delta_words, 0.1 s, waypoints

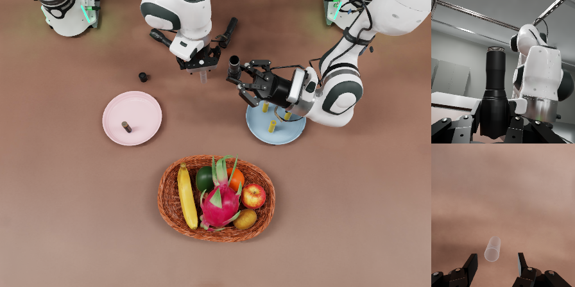R -69 971 602, -1 100 -1, -98 -1 -19, 57. L 34 776 470, -91 -35 22, 30 -16 94, 37. Camera 1050, -2 94 33, 100 2 0

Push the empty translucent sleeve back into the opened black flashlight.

R right 8 down 22 away 2 cw 1 tipright 1 L right 1 down 1 tipaway 0 close 37
